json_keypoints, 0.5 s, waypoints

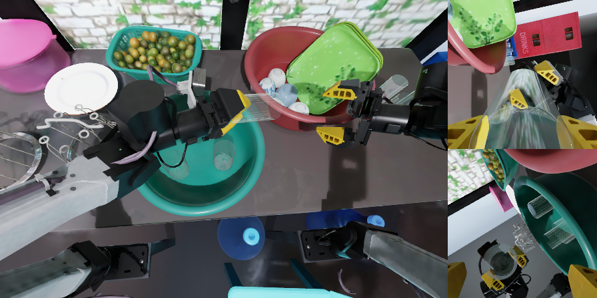R 285 -230 235, 44 81 -40, -56 -10 -82, 79. L 282 -32 262, 35 -93 -9, -15 -15 98, 51. Camera 65 29 570, 39 -7 -92, -7 -100 4
{"right": {"points": [233.0, -326.9, 283.2, 312.8, -224.9, 276.0, 257.8, -235.1, 194.9]}, "left": {"points": [239.9, 79.5, 273.3, 276.8, -37.7, 296.9, 287.5, -26.9, 227.7]}}

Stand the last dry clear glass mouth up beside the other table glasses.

{"right": {"points": [230.4, -302.5, 282.5, 311.2, -201.1, 280.7, 250.7, -202.1, 202.9]}, "left": {"points": [245.5, 52.6, 246.1, 274.2, -65.0, 271.3, 279.2, -61.3, 212.0]}}
